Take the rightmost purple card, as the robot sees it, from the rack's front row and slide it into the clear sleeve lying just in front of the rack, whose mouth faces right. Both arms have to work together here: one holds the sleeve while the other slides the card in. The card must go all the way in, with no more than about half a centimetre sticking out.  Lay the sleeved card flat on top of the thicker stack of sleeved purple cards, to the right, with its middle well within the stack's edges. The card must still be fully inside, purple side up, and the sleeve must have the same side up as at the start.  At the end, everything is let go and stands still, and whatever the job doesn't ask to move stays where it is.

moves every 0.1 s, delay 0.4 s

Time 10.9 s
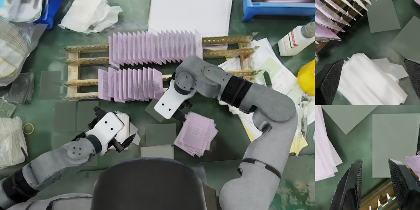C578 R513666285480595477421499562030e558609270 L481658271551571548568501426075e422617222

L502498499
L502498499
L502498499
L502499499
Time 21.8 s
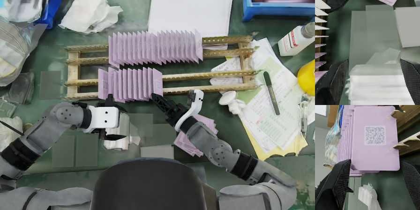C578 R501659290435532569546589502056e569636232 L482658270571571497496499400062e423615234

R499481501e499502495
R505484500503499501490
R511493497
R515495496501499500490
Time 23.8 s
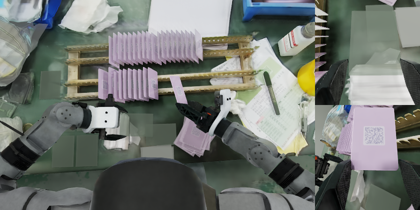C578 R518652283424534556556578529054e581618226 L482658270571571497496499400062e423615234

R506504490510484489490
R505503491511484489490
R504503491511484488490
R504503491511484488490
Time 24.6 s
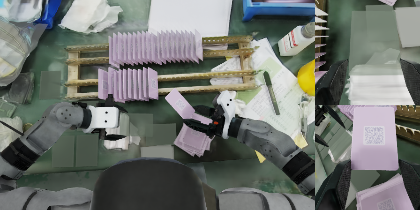C578 R522654276416544533553551568054e583610228 L482658270571571497496499400062e423615234

R501502495507490492490
R501502495507490493490
R500502496507489492490
R500502496506490493490
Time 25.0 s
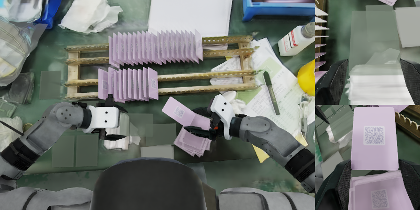C578 R523655272417551522543534583054e583608230 L482658270571571497496499400062e423615234

R500503496506491493490
R499503496505491493490
R499503497506490492490
R500503498504493494490
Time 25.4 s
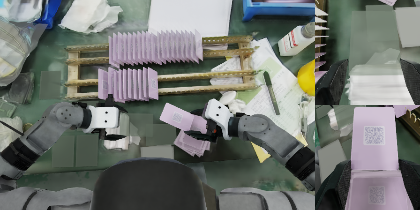C578 R522655271419557516534522591054e583607231 L482658270571571497496499400062e423615234

R499503497503494495490
R498502498504494495490
R497502498505492494490
R497503498505492494490
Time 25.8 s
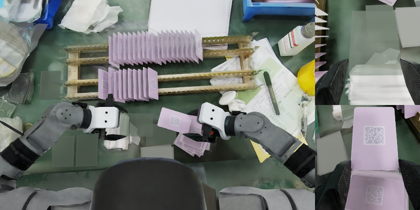C578 R521656269422562511525513596054e583607233 L482658270571571497496499400062e423615234

R497503498504492494490
R497504498504493494490
R497504498504493494490
R497504498504492494490
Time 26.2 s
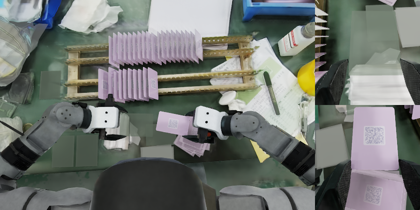C578 R520656269425566508516506598054e583607234 L482658270571571497496499400062e423615234

R499503499503495496490
R501502500
hold
hold
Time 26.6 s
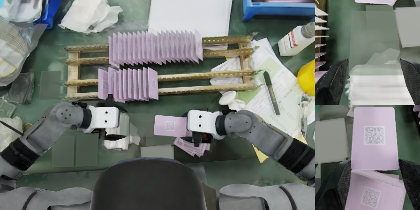C578 R518657268429571505507500600054e582609237 L482658270571571497496499400062e423615234

hold
R502501503499499500490
R502502506498498501490
R498502507
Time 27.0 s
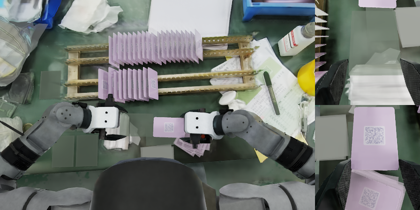C578 R518658268431572504503497600054e582610238 L482658270571571497496499400062e423615234

R494501505
R489501503
R486502502
R489502501
R490502500
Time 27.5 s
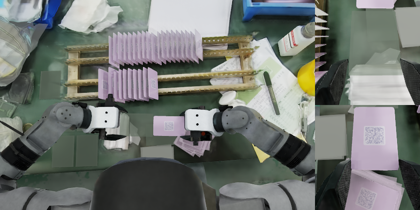C578 R517658269430571502501499600054e581611239 L482658270571571497496499400062e423615234

R488501501
R486500501
R486501501
R485501501
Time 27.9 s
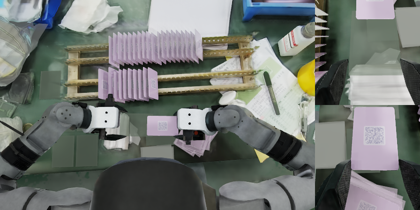C578 R513659269430571501501500600054e579615242 L482658270571571497497499400062e423615234

R484501500
R489501500
R490501500
R490500500
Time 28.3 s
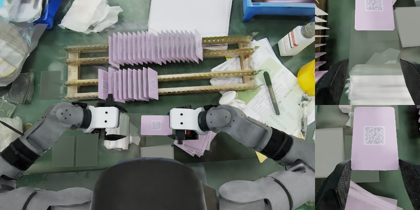C578 R508659269430572501501499600054e577618245 L482658270570571497497499400062e423615234

R488500500
R489500500
R490500500
R495500500
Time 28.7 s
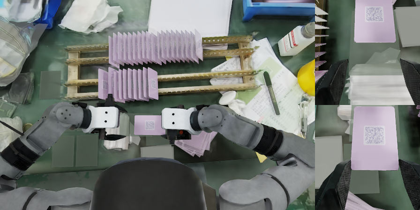C578 R504659269430572501501499600054e574621248 L481658270570571497497499400062e423614234

R498500500
R500500501500500500514
R500499500500500500513
R503494501500500500509
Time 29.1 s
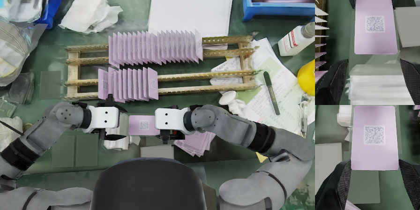C578 R501659269430572501501499600054e572623251 L482658270570571497497499400062e423614234

R506489501
R506488501
R506487500
R508487500
